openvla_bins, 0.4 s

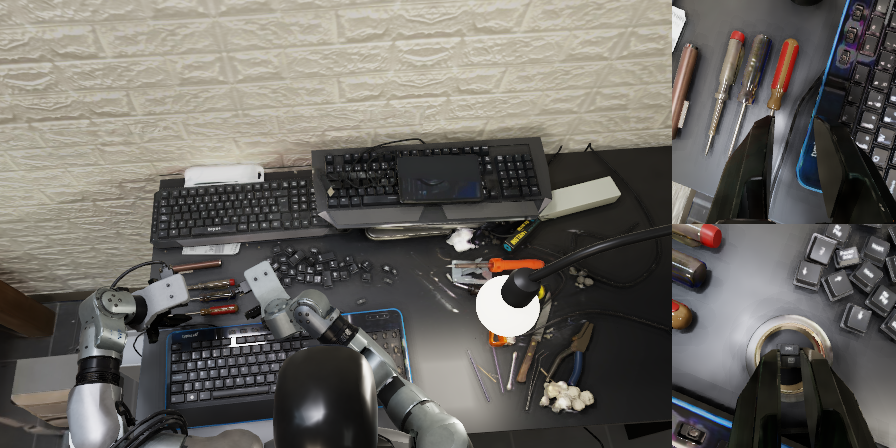R -125 150 1042, -25 -5 97, 88 -44 20, 10. L -273 159 964, 50 17 85, 36 85 -38, 22. Camera 1014, -2 -48 -88

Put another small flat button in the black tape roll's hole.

129 129 129 127 129 127 78 128 128 128 128 128 128 66
